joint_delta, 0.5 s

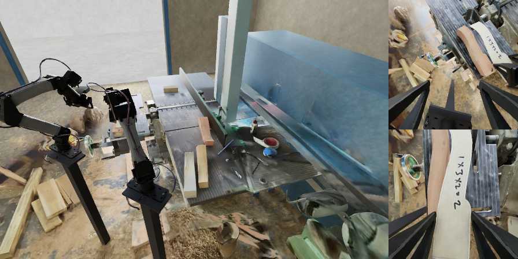R joints 57 128 105 -42 8 13, 307 146 99, 34 28 -90, 68 -74 3, 60. L joints 0 48 50 -61 -6 -11, 210 311 207, 51 12 -85, 23 -97 1, 85. Camera -468 -782 832, 72 38 -58, 47 -88 0

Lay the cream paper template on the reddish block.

R508491521543502494495 L500500500500500500501
